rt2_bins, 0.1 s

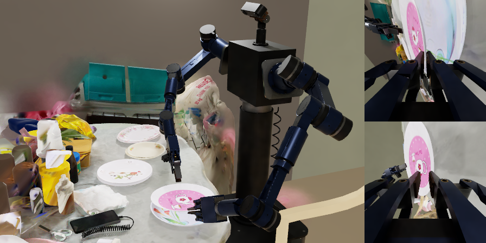R 438 265 71, 14 87 -47, -8 -47 -88, 16. L 473 508 66, 18 -85 -50, 7 52 -85, 4. Camera 935 1678 851, -32 -88 -34, -94 34 0

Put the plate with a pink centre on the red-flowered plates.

0 128 126 127 128 128 128 197 128 128 128 128 128 128 255
